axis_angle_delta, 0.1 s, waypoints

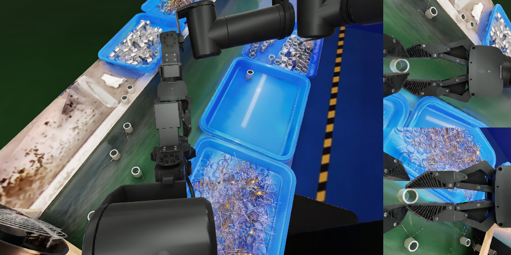R 420 -93 97, -29 64 -71, 91 42 0, 39. L 411 -77 116, 30 -64 -71, -90 -43 0, 24. Camera 282 142 596, 18 -49 -85, -94 -34 0

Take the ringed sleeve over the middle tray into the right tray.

right position: -0.1 0.1 -0.1; rotation: 0.00 -0.03 1.00 0.4; gripper: 1.5
left position: 0.0 0.1 0.0; rotation: -0.15 -0.30 0.94 0.4; gripper: 1.3
